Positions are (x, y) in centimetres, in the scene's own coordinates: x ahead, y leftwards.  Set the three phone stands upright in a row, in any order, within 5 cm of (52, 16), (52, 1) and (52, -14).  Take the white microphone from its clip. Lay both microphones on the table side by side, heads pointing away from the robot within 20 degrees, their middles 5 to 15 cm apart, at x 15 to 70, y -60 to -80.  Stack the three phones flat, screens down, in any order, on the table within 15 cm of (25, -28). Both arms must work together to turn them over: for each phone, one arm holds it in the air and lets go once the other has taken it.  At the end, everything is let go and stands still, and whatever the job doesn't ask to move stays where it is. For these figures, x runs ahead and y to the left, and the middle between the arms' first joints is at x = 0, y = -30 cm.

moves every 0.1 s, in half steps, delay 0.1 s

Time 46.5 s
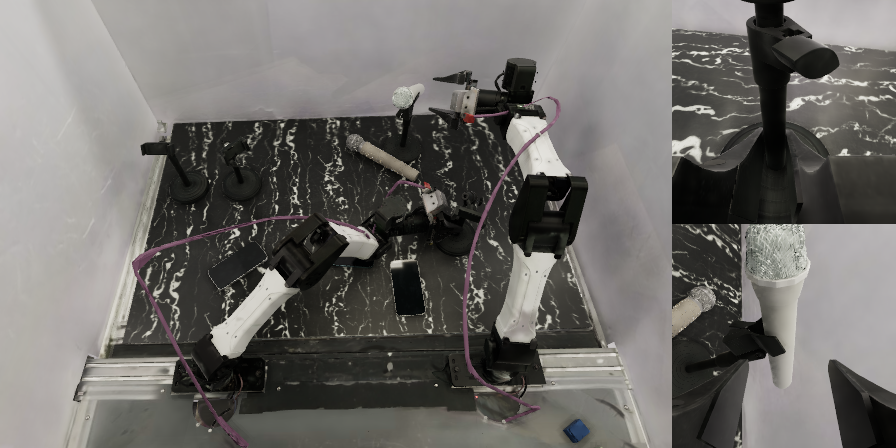C559 R552672442407513535509418556066 L573725382599497510510492401016

L504508498
L504508498
L501500497
L501490497
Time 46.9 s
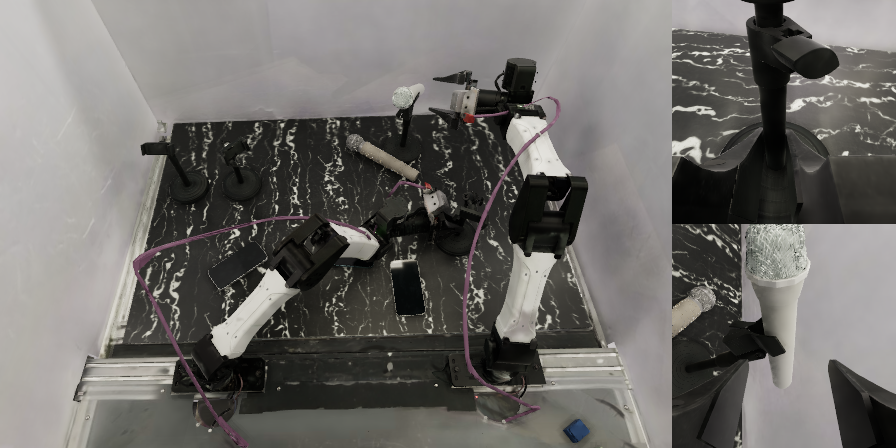C559 R552672442407513535509418556066 L574725382599497511511493401016

L501470497
L501450497
L499442498
L499434498
L498436496
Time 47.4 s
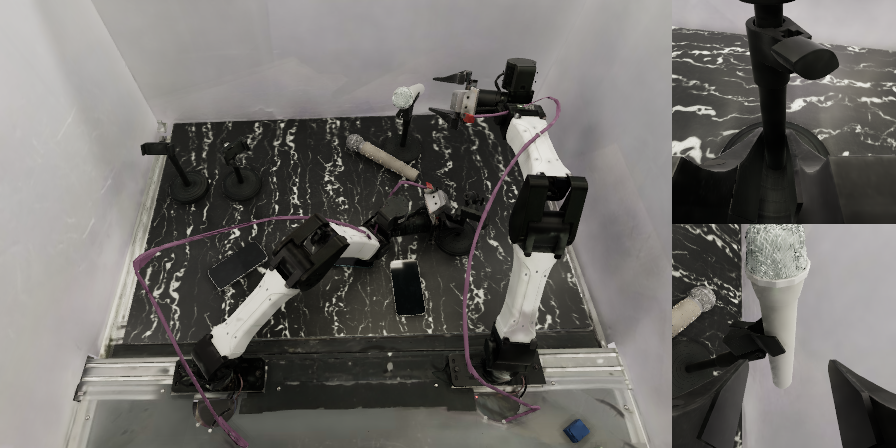C559 R552672442407513535509418556066 L574725382599499511511493401016

L498436496
L498436496502504495490
L498436496502504495490
L498436496501504493490
